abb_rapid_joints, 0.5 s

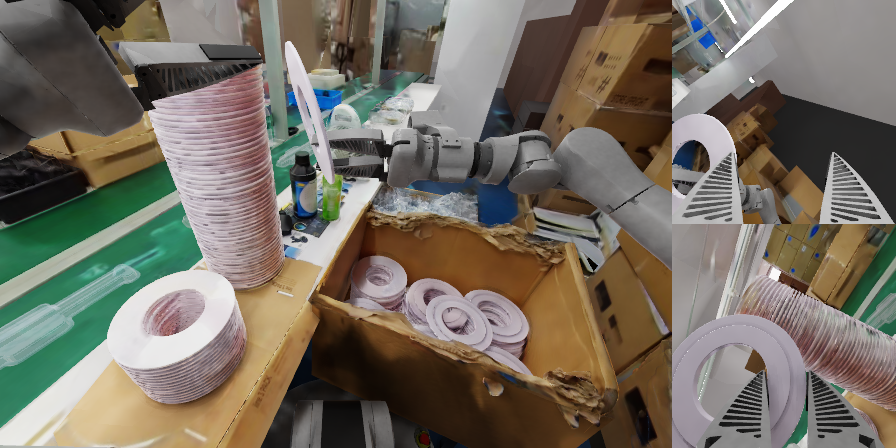R joints -31 -56 -30 -102 134 -57 7, 336 47 364, 11 99 -2, 44 -7 -90, 53. L joints 141 42 -90 -161 -150 20 -15, 168 97 562, 61 -75 27, -65 -27 71, 119. Base. Camera -113 25 543, 81 -1 -59, 0 -100 2
T_ROB_R: MoveAbsJ [-31.2,-55.7,-30.4,-102.2,134.4,-57.3,7.3], vmax, fine, tool0;
T_ROB_R: g_MoveTo 52.8;
T_ROB_L: MoveAbsJ [141.4,42.1,-90.0,-161.3,-149.8,20.5,-15.3], vmax, fine, tool0;
T_ROB_L: g_MoveTo 118.8;
Set_base [0.0,0.0,0.0];

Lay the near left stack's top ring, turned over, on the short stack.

T_ROB_R: g_MoveTo 39.5;
T_ROB_L: MoveAbsJ [147.9,58.6,-67.4,-158.5,-153.5,1.1,-21.4], vmax, fine, tool0;
T_ROB_L: g_MoveTo 118.6;
Set_base [-0.1,0.0,0.0];
